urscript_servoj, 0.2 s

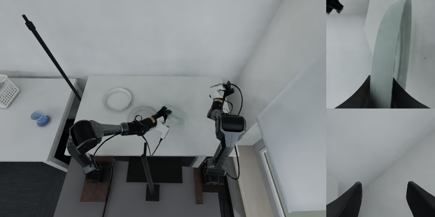R joints -4 103 -41 21 -60 -57, 455 -400 200, 92 -39 1, -28 -63 73, 49. L joints -58 98 -49 -22 -23 103, 291 -80 146, 64 -65 -40, -29 29 -91, 13. Camera -190 -47 964, 53 0 -85, 2 -100 1
servoj([-0.0669, 1.8026, -0.7090, 0.3693, -1.0449, -1.0020]) # right
rq_move(112) # right
servoj([-1.0081, 1.7081, -0.8567, -0.3802, -0.3947, 1.7953]) # left
rq_move(218) # left

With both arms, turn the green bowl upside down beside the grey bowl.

servoj([-1.0014, 1.7988, -0.8795, -0.3044, -0.4872, 1.7201]) # left
rq_move(255) # left
